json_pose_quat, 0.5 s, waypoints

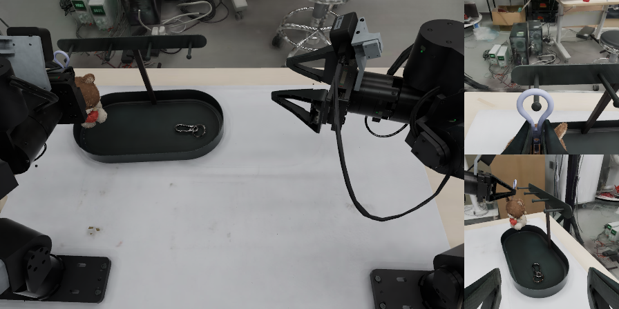R 253 -63 201, 32 94 -12, 95 -32 -1, 68. L 274 281 180, 95 6 -30, 6 -100 0, 9. Camera -80 -1 554, 50 3 -86, 4 -100 -1
{"right": {"position": [0.253, -0.063, 0.201], "rotation": [0.389, -0.611, -0.432, -0.537], "gripper": 0.068}, "left": {"position": [0.274, 0.281, 0.180], "rotation": [0.017, -0.805, -0.026, -0.592], "gripper": 0.009}}

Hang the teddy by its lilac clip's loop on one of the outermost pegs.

{"right": {"gripper": 0.069}, "left": {"position": [0.273, 0.282, 0.171], "rotation": [0.019, -0.811, -0.022, -0.585], "gripper": 0.000}}
